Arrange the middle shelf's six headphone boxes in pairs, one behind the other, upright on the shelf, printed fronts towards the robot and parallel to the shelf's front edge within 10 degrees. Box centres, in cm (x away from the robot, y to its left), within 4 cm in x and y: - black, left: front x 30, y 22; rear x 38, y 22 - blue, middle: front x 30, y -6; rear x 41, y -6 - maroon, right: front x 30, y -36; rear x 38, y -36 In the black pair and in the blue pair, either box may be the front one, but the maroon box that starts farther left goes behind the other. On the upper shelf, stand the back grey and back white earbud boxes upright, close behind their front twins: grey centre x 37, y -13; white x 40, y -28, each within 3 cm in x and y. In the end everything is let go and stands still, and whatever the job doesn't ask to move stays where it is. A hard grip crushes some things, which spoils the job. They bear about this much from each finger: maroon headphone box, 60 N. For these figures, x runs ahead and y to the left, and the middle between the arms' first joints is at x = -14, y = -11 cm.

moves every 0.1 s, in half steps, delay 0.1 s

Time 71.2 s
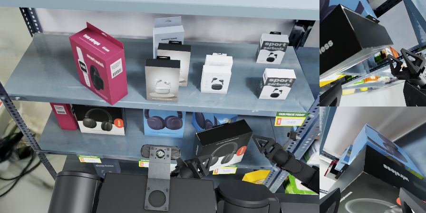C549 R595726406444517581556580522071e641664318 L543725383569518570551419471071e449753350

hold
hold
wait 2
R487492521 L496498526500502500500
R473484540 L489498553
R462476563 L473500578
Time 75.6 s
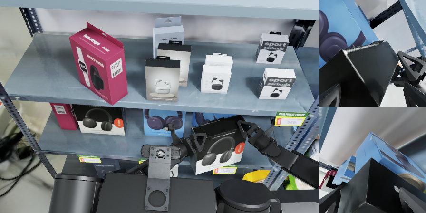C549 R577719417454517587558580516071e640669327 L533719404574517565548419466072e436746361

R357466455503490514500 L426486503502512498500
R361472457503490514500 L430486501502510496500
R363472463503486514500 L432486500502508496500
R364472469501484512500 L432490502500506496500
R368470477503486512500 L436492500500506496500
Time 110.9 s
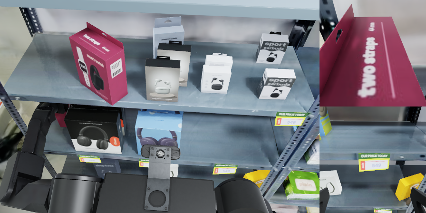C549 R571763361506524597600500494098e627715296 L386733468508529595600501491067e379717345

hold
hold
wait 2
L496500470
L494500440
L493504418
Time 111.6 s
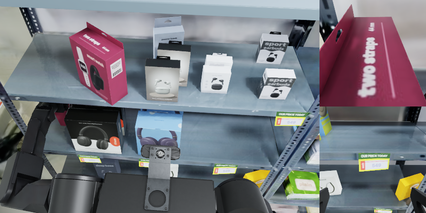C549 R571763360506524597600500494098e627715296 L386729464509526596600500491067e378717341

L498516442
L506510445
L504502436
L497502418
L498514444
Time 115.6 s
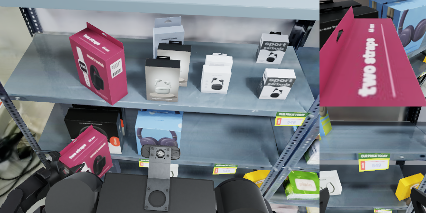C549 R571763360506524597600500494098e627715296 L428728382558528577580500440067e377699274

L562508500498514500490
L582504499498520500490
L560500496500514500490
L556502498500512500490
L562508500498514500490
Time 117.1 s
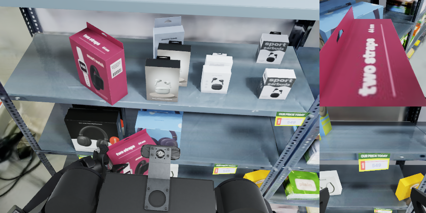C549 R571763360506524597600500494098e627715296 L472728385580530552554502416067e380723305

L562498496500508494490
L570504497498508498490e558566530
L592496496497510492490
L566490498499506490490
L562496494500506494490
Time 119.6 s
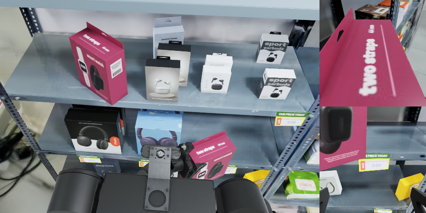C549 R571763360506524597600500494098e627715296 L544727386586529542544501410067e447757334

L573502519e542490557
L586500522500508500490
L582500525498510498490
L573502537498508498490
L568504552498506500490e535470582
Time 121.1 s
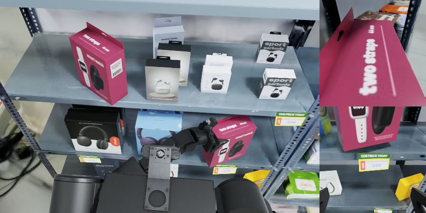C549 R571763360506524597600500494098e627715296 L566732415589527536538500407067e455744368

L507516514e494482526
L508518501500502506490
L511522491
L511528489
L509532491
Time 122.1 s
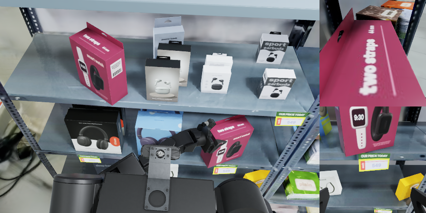C549 R571763360506524597600500494098e627715296 L566737417589528536538500407067e452741372

L508508495
L508508495
L508506495
L508504495
L504506498
L504506498
L504506498
L504504496
L504504496
L504502496
L504502496
L504502496
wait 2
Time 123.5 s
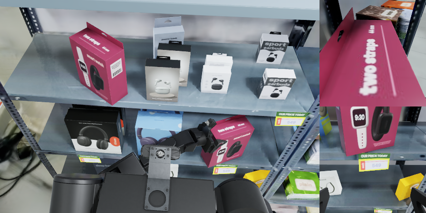C549 R571763360506524597600500494098e627715296 L566737417589528536538500407067e452741372

hold
hold
L500500500500500500516
L500500500500500500516
L500500500500500500514
hold
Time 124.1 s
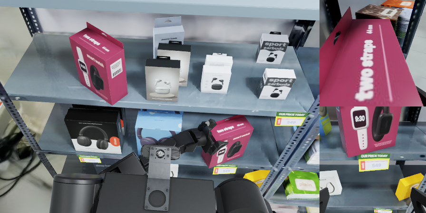C549 R571763360506524597600500494098e627715296 L566738417589529536537500407081e453741372

L498496502
L498496502
L498496502
L498498500502500500509
L500498500502500500509
L500498500500500500506
hold
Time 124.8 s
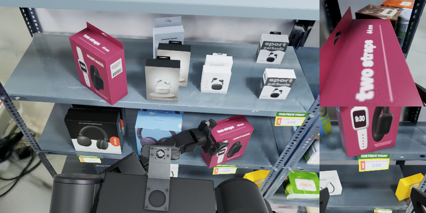C549 R571763360506524597600500494098e627715297 L566738417589529536537500407089e452741371

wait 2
R506502530 L481490491500494500500
R510502559 L463482482500490500500
R516496585 L452472471502490496500
R516494565508502495500 L459490483502492498500
R518500559504502496500 L455496481502492502500
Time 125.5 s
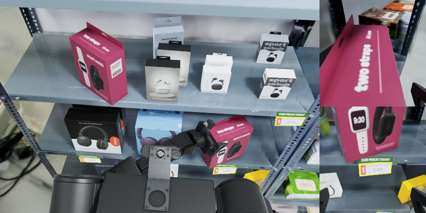C549 R572764371506525597600500494098e627716302 L561733413587528541543500410089e449744368

R514506567 L450492473500490502500e461512479
R520498591506502498500 L445486457500490498500e454518467
R516496565506502498500 L460498469
R516500559 L463500456500498502500
R516504567 L454502447500494502500
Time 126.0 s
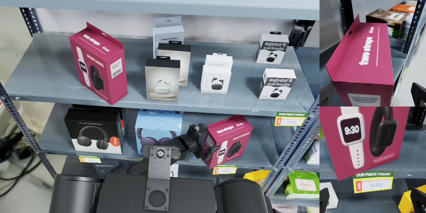C549 R573765383505526596600501494098e627717309 L553730407584528547549500413089e444747362

R522498589506502496500 L446502433500494500500
R518494563506502496500 L463508450
R516500557 L454504467502494502500
R510502563 L434508474502486502500
R513496573 L428518465498488502500
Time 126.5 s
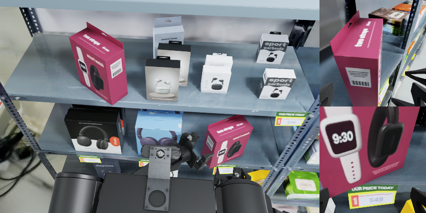C549 R575765399505525597600500495098e626718316 L541731397580527554556500417089e436750352

R508494560 L424522479498486502500
R503502544 L422516497500484502500
R499500544 L414520502500482502500
R498498534 L436516502500486502500
R500498532 L438516500500488502500
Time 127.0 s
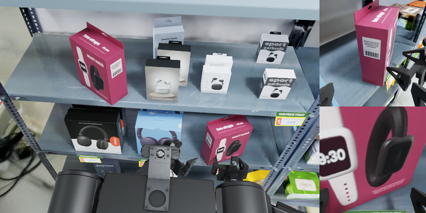C549 R574765408506524597600500493098e623721322 L526734395573528563566499424089e424751341

R498500534 L430512507502484502500
R495498544 L410524508500480504500
R498496534 L436520502498488504500
R500498532 L440516500500488502500
R500500536 L428512505502484500500e457490453
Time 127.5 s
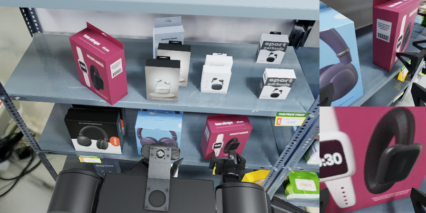C549 R573765414506525597600500493098e622722326 L514737397565527571574499432089e416750333

R497498546 L412526502498480504500e446484441
R500496534 L434520500498486506500
R504498532 L440510502500488504500
R506500536 L428510505502484502500
R505498546 L414522502498482504500
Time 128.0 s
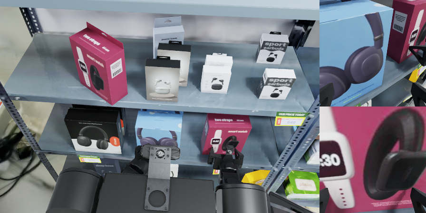C549 R572765422506524597600500494098e620723331 L496741399553527580583500445089e407747324

R504498536 L440520498498490504500
R506498534 L442512502500488502500
R506500538 L430514503500484502500
R509498546 L414522502498482504500
R508498534 L440518498498490504500
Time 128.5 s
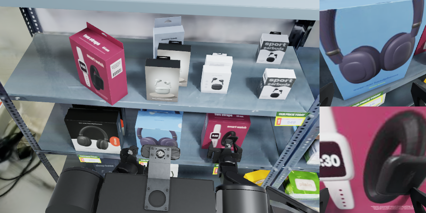C549 R572765428506524597600500494098e618724335 L482744400544527586589499455089e400743317

R508498534 L442514502498488504500
R508500538 L430516503498484502500
R509498546 L414520502498482504500
R510498533 L438518500498490504500
R509498519 L440518502498488504500e478480471
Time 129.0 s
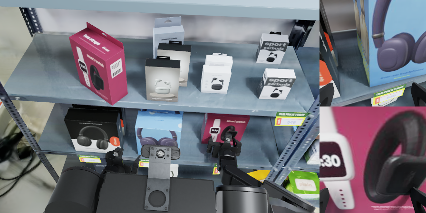C549 R573765435506524597600500494098e617724338 L468747401533527590594499466089e393738310

R507500510 L428520505498484504500e480478467
R507500510 L416528503496482504500
R507498510 L438526502496488506500
R487482489500494500500 L464516500498494506500
R466466466500486500500 L486510499
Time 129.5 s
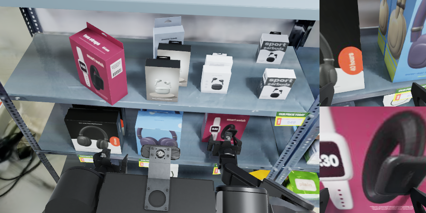C549 R573765436506525597600500494098e617723339 L457749402524526593597499475089e390735305

R447452451500478500500 L490510497
R467462462502484500500 L490510499
R467464462502484500500 L490510499
R459460455500482500500 L490510499
R452452443500478500500 L492508499
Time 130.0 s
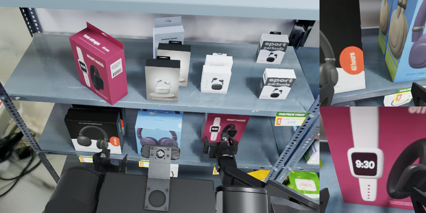C549 R562755426491525597600499510098e621718338 L456749402524527593597499475089e390734305

R467464458500484502500 L494504498
R467464460500484502500 L496502498
R463458454500480500500
R454446447500476500500
R472462464500484500500
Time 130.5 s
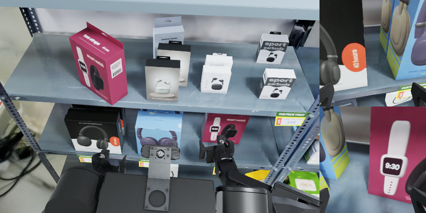C549 R554748417478526594597500523098e625713336 L455750401524527593597500476089e389734304

R472452472502482502500
R470440468504478500500
R467426462504474500500
R465426462504472502500
R470422466504472502500
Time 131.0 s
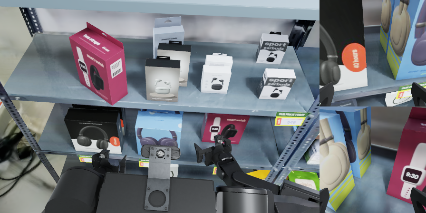C549 R546736410460525588591500541098e630705335 L455750401524527593597500476089e389734304

R474426468502474500500
R476420471504474500500
R474418470504474502500
R480412475506474502500
R478414475506474502500
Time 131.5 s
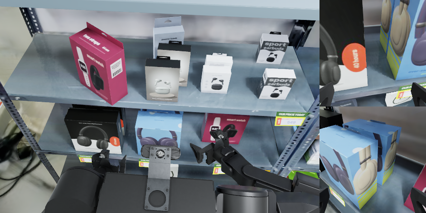C549 R538719402438526574577502564098e635693334 L455750401524527593597500476089e389734304

R480414477508476499500
R476416473506474502500
R478414473508474501500
R480416475508476499500
R478418475506476500500
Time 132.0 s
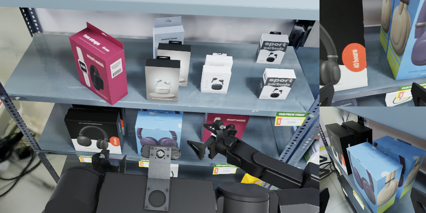C549 R532702396422526558560502580098e637683334 L455750401524527593597500476089e389734304

R476416477508478499500
R477418481508480499500
R473418480506480502500
R481444487508488501500
R477444487508488501500
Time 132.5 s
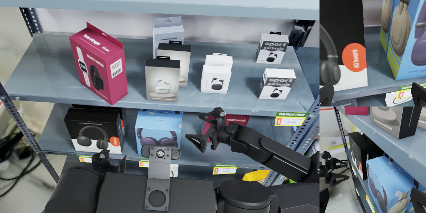C549 R527687393415525547549502587098e637678337 L455750401524527593597500476089e389734304

R473438484502486498500
R467412484508484501500
R479440487510490501500
R481450491506494500500
R475442492502494498500
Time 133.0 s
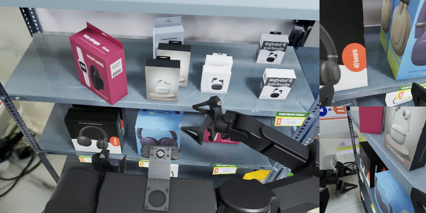C549 R522674391412527540542502591098e634676345 L455750401524527593597500476089e389734304

R465418490508490501500
R475440492506492502500
R484456497
R486460501
R484456501
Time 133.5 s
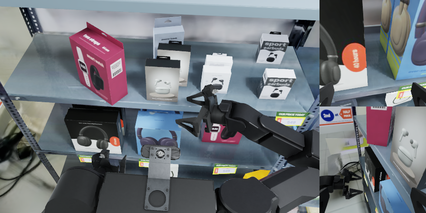C549 R516662390411527536538501593098e631673354 L455750401524527593597500476089e389734304

R488464499
R492472503502498500500
R494476500
R494474502
R494478500
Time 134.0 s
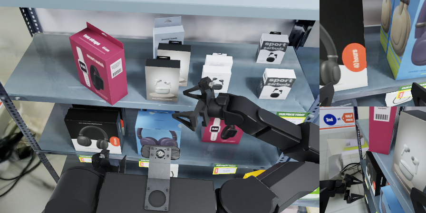C549 R514658390410527535537501593098e628671358 L455750401524527593597500476089e389734304

R494478500
R494478500
R498484502
R500488500
R502492500
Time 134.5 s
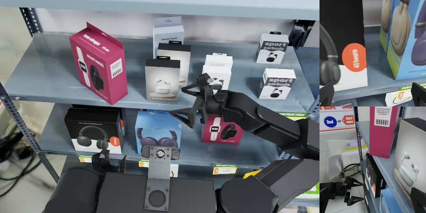C549 R513655391410527535537500593098e627670360 L455750401524527593597500476089e389734304

R502492500
R502492500
R502492500
R500496500
hold
hold
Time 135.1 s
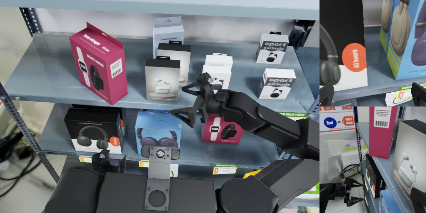C549 R513655391410526536537500593098e624668364 L455750401524527593597500476089e389734304

hold
R465474512500506500500
R432450528500510498500
R411446518504504498500
R427466525500508498500
R440480530498510496500
R440480532500510496500
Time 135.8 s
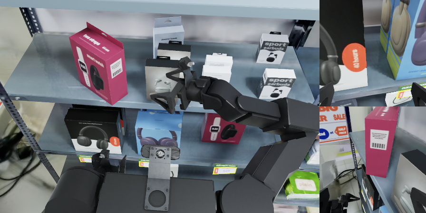C549 R497643397414526545546501589098e609657380 L455750401524527593597500476089e389734304

R432482530500510498500
R434486532498512498500
R432488532500512498500
R434486534500512498500
R440490532498510496500
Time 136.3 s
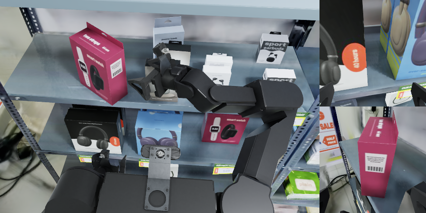C549 R480637405419526553555501584098e591646390 L455750401524527593597500476089e389734304

R460494527500508498500
R472504530500510498500
R478514531500510498500
R474514530500508498500
R479512523500508498500
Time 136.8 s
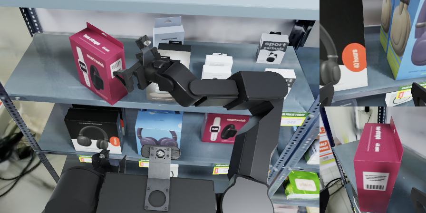C549 R473636410423526558560501580098e581641393 L455750401524527593597500476089e389734304

R485510521500506498500
R487508517500504498500
R489508519
R487510517500504498500
R489510517500506498500
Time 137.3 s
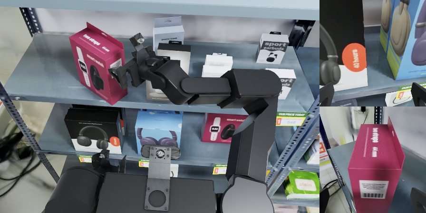C549 R470637413425527560563501578098e577641395 L455750401524527593597500476089e389734304

R489510515
R493508510
R499506508
R500508506
R500508506
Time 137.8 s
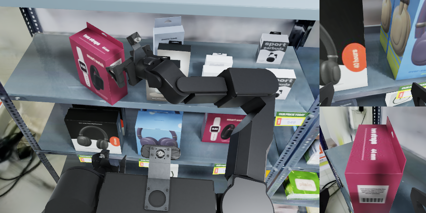C549 R469637414425527561563501577098e575640395 L455750401524527593597500476089e389734304

R500508506
R500508506
R500506504
R500502504
hold
hold
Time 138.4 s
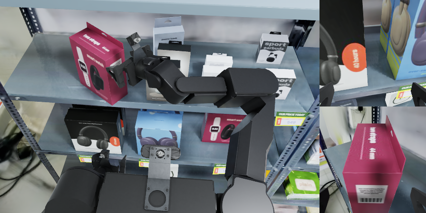C549 R469638415426527561564500577098e574640395 L455750401524527593597500476089e389734304

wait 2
R481508517
R460514535
R449522545
R453528545
R474524534
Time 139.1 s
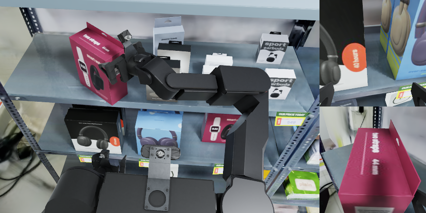C549 R460640422426526562563499577098e569641397 L455750401524527593597500476089e389734304

R478522528
R477520524
R473526524
R483524517
R493514509496500500460
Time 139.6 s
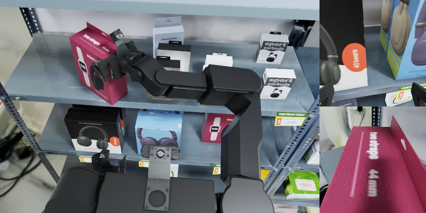C549 R455643426426526562564499577098e564643398 L455750401524527593597500476089e389734304

R498508502498498500460
R500506500498500500460
R500506502498500500460
R500506500498500500460
R500506500498500500460
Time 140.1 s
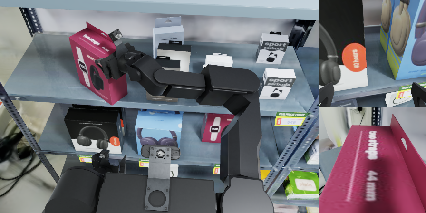C549 R455643427426526562564499577071e564644399 L455750401524527593597500476089e389734304

R500506500
R500506500
R500484500
R500462500
R500462500
R500468498
R498472494
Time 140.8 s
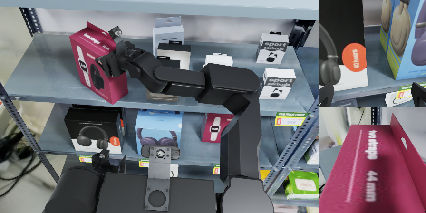C549 R455642428426529561564500577071e564643398 L455750401524527593597500476089e389734304

R498472494
R500472494
R500472494
R500474496
R500484498
R500494500
